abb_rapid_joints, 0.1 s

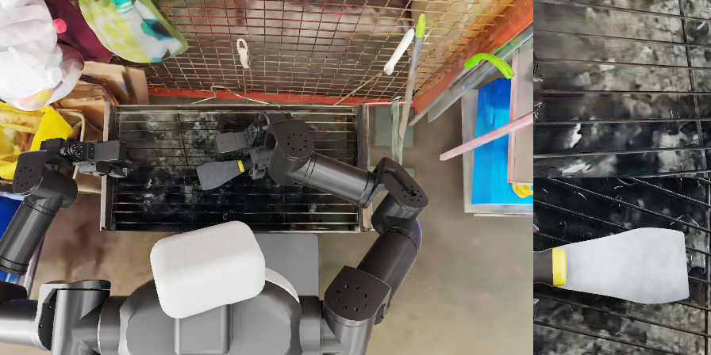R joints -51 -34 71 -113 11 55 79, 355 -44 74, -16 26 -95, 96 26 -9, 54. L joints 2 56 -11 -114 -13 25 -78, 352 285 59, 0 -39 -92, -100 0 0, 16. Camera 147 -92 1361, 13 0 -99, 0 -100 0
T_ROB_R: MoveAbsJ [-51.2,-34.3,71.4,-112.6,11.5,55.3,78.8], vmax, fine, tool0;
T_ROB_R: g_MoveTo 53.9;
T_ROB_L: MoveAbsJ [1.5,56.3,-11.0,-113.8,-13.1,24.9,-78.4], vmax, fine, tool0;
T_ROB_L: g_MoveTo 15.5;

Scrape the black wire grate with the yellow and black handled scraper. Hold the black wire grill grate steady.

T_ROB_R: MoveAbsJ [-53.8,-35.4,70.5,-115.8,11.2,57.8,81.7], vmax, fine, tool0;
T_ROB_R: g_MoveTo 55.4;
T_ROB_L: MoveAbsJ [2.2,58.0,-8.1,-116.9,-11.5,27.0,-80.4], vmax, fine, tool0;
T_ROB_L: g_MoveTo 16.0;
